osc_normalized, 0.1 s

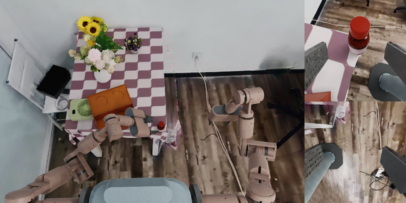R 427 -414 130, 2 -1 -100, -2 -100 1, 82. L 431 -60 103, 18 -62 -76, -96 -26 -1, 80. Camera 6 -26 1285, 43 -2 -90, -2 -100 1

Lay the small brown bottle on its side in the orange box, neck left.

[0.000, 0.000, 0.000, 0.000, 0.000, 0.000, -1.00, 0.010, -0.037, -0.078, 0.002, 0.000, -0.005, -0.75]
